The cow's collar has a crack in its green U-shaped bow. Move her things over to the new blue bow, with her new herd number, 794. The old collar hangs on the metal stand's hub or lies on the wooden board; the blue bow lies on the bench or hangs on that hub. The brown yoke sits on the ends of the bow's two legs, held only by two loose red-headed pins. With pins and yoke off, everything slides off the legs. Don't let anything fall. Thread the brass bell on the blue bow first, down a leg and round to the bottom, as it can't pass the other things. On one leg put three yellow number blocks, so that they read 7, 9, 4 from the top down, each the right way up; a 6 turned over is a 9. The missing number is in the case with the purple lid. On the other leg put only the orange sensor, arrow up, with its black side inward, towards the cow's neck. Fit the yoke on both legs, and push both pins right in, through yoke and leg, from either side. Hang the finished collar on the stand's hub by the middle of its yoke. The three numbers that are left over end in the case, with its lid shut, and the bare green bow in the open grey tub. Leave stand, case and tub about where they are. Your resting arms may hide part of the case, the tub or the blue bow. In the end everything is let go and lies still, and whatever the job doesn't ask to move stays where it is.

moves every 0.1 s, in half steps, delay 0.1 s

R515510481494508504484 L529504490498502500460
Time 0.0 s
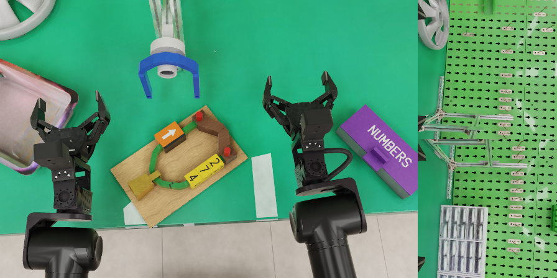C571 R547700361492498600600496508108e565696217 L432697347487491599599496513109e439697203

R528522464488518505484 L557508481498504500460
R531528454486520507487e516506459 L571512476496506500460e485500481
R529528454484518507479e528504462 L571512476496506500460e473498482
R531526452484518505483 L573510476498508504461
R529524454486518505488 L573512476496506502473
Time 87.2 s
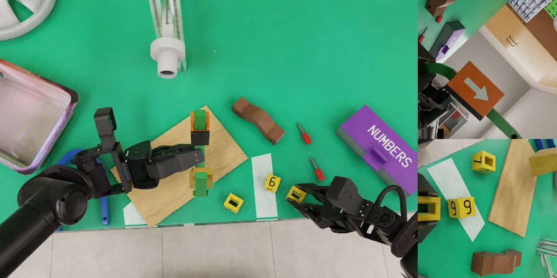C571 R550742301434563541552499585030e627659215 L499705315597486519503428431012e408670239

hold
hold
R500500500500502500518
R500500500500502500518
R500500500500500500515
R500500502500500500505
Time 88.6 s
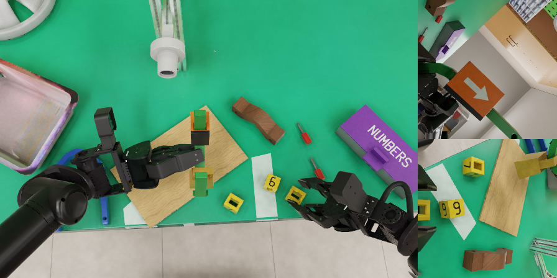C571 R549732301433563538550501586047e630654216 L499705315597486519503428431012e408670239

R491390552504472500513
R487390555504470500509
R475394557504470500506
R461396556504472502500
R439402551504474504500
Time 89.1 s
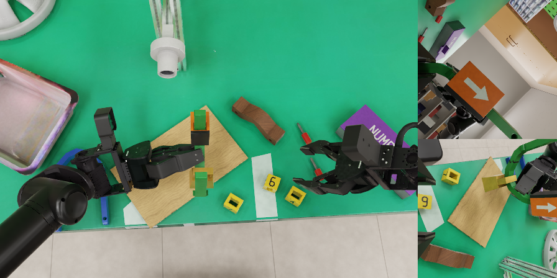C571 R545708310425564518526502597061e628651226 L499705315597486519503428431012e408670239

R423412544504478502500
R420432530502482502500
R425446522502486502500
R433458516502488502500
R431462514502488502500
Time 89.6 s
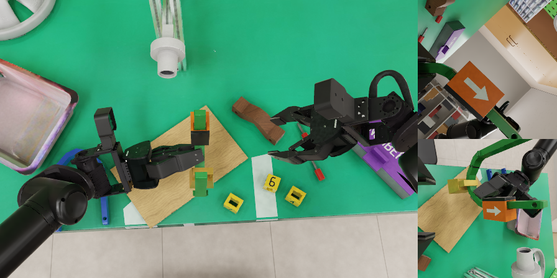C571 R529692318422563506510502599061e618654242 L499705315597486519503428431012e408670239

R429466512500488500500
R427466510500488500500
R425468510502490502500
R425474510502490502500e445508543
R429480508500490500500
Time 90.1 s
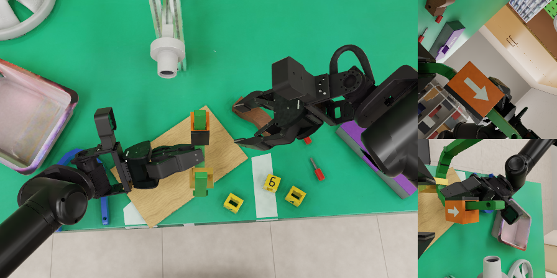C571 R512684321422563500501502600061e608654253 L499705315597486519503428431012e408670239

R432502502500494502500
R434524500
R448532495
R464524492
R478518497
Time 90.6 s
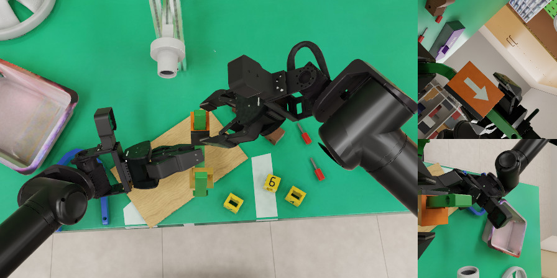C571 R498687321422562497498502600061e597657259 L499705315597486519503428431012e408670239

R486512497500498500469
R494506498500498500469
R498500498500500500477
R498500500500500500487
R498500500500500500487
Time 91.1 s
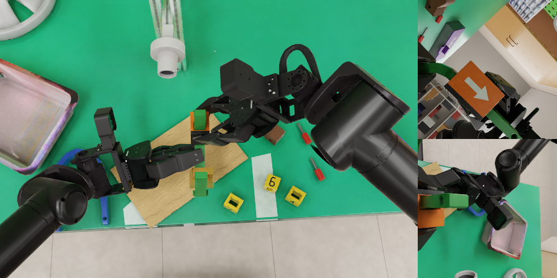C571 R496688321422562497497502600044e596658259 L499705315597486519504428431012e408670239

R498500500500500500487
R500466500
R502432500
R502406504
R502406504
R502408504
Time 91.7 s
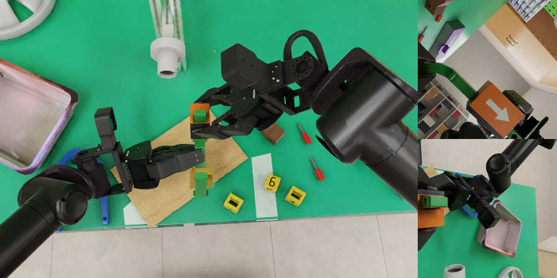C571 R496677321422563496498503600044e595653262 L500705314597486519503428431012e408670239

R500406504
R500406504
R500406504
R500440502
R498474502
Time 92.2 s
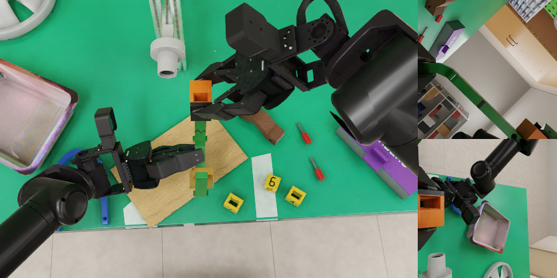C571 R497657322422562497498502600044e595644266 L500705314597486519503428431012e408670239

hold
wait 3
R540472498500512500490
R580446501500526498490
R592468507504528498490
R576510502504524500490
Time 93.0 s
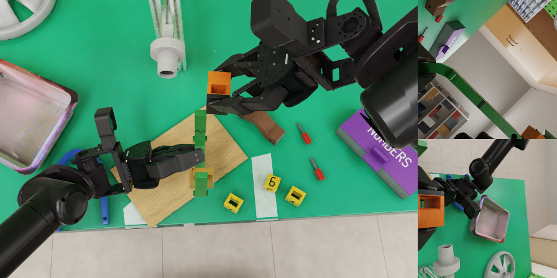C571 R506649322422563505508502600044e599642264 L500705315597486519503428431012e408670239

R568538498498522500490
R556552497498518500490
R546562499500514498490
R540572496498512498490
R528550498498508500490
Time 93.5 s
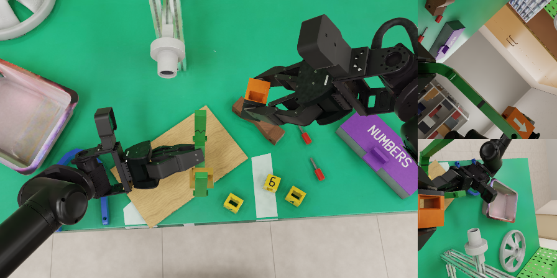C571 R520659322425563518524501597044e609649255 L499705315597486519503428431012e408670239

R524552497498506500490
R526560499500508500490
R534576498500510498490
R524554497500506498490
R524554497498506498490
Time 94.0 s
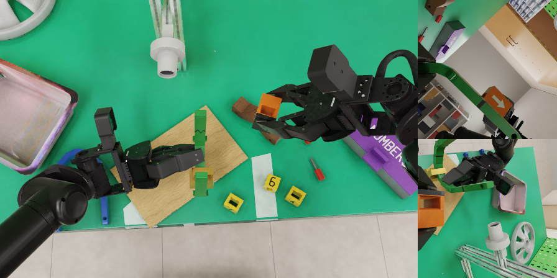C571 R526673322426563523530501595044e614656246 L499705315597486519503428431012e408670239

R526560499500508500490
R532576498498510500490
R524556495498508498490
R524554497498508498490
R526560499502508500490
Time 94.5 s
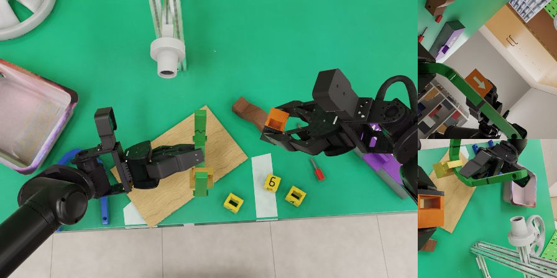C571 R531686322428563527536501593044e617660238 L499705315597486519503428431012e408670239

R532576498500510498490
R524558495498506498490
R524554495498506498490
R528562500500508498490
R532576498498510498490
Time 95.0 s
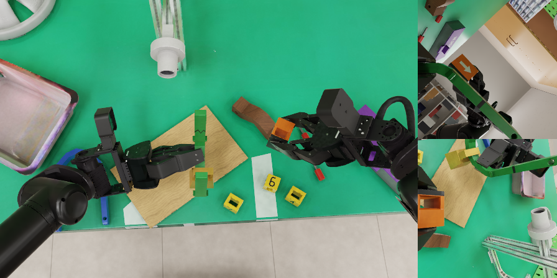C571 R536700322430563533542500591044e618663232 L499705315597486519503428431012e408670239

R524554495498506500490
R524554495498506500490
R528562498500508498490
R532576496498510498490
R520554493498506500490
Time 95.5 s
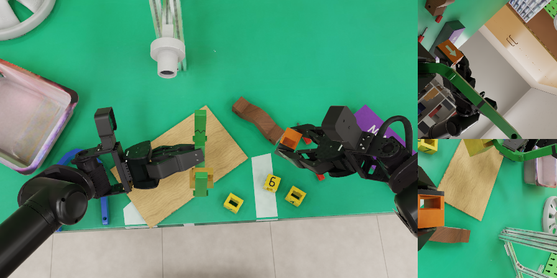C571 R543714322432563537548499588044e619667226 L499705315597486519503428431012e408670239

R516554495498506500490
R514556499
R514560495498504498490
R510544495
R504534498
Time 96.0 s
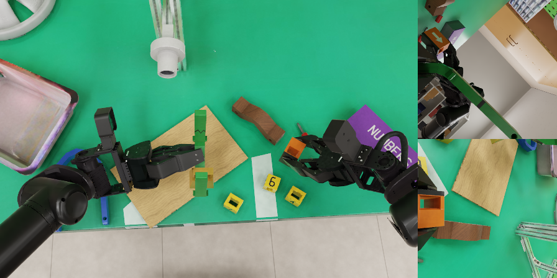C571 R547727322434564540552500586044e617670223 L499705315597486519503428431012e408670239

R502530498
R498526496
R500522498
R500518498
R500516498
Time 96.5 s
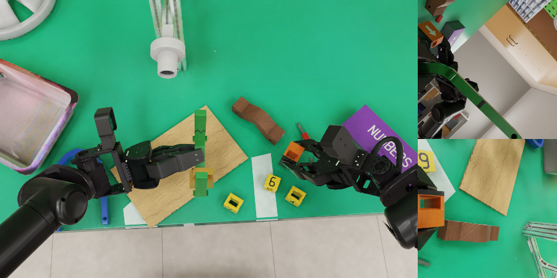C571 R547733322435564540552500585044e616672222 L499705315597486519503428431012e408670239

R498516498500502500490
R498518498
R498512498
R500506498
hold
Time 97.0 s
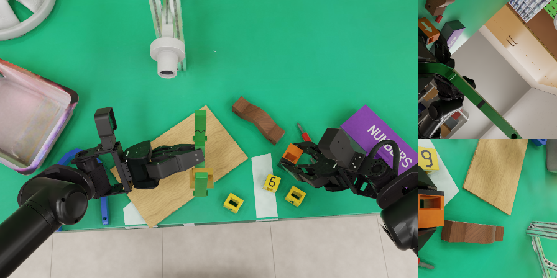C571 R547737322435564541553500585044e615673222 L499705315597486519503428431012e408670239

hold
hold
R500502498500500500519
R500502500500500500519
R500500500500500500515
R500500500500500500505
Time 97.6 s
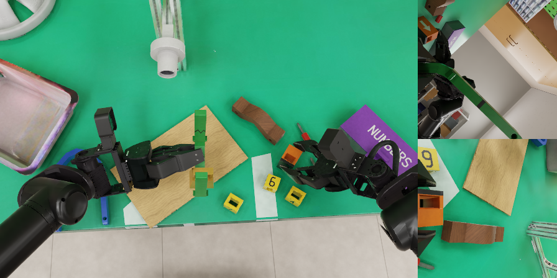C571 R547737322435564541553500585058e615673222 L499705315597486519503428431012e408670239

hold
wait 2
R496458498500498502500
R490416495502496504500
R472408492505486512494
R453428483507478520494
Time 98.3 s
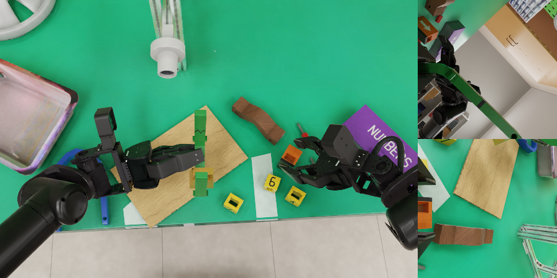C571 R545727320432562539550502587061e617671222 L499705315597486519503428431012e408670239

R441456477507476522500
R439470475507476522500
R437488472505474524500
R437494474505474524500
R439502477505476524500
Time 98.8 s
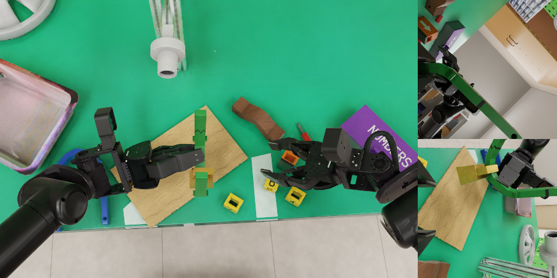C571 R530717314413544524528504596056e614673223 L499705315597486519503428431012e408670239

R437504476505476524500
R441510477503478522500
R449508481503482518500
R459508488503486514500
R476504495502492508500
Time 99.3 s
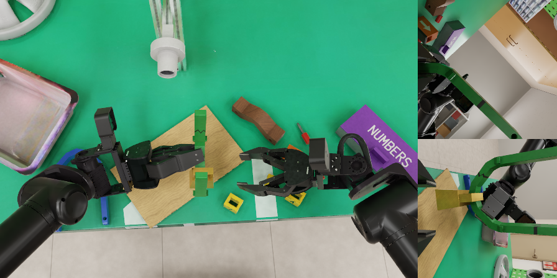C571 R516718308404526507508504600056e604680226 L499705315597486519503428431012e408670239

R482504495502494508500
R482502493502492508500
R478506493502492508500
R482502495502494506500
R484502495502494504500
